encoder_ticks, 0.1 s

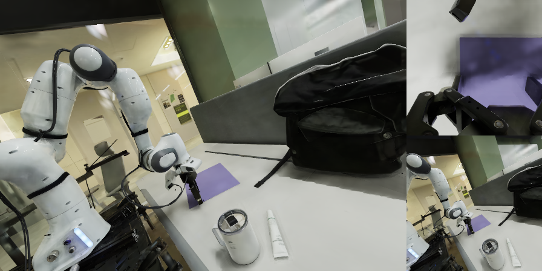R joints -9 40 3 -143 -15 185 29, 419 -9 2, 3 5 -100, 38 93 5, 88. Camera 191 -698 419, 47 86 -19, 77 -51 -38
1943,2505,2085,416,1879,4154,2381,88

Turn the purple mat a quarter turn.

1963,2526,2099,442,1919,4142,2401,88
